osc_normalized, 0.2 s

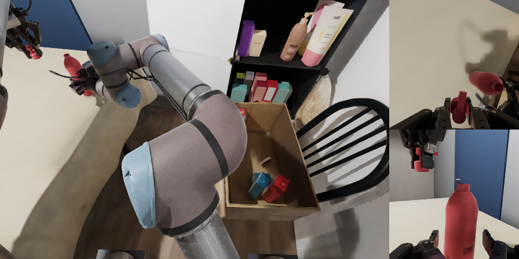R 645 459 96, 55 82 -18, 83 -56 0, 71. L 615 542 216, 0 0 -100, 28 -96 0, 26. Camera 72 -12 559, 57 3 -82, 2 -100 -2

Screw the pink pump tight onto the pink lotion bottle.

[0.007, 0.013, 0.000, 0.000, 0.000, 0.000, -0.62, 0.000, 0.000, 0.000, 0.000, 0.000, 0.000, 1.00]
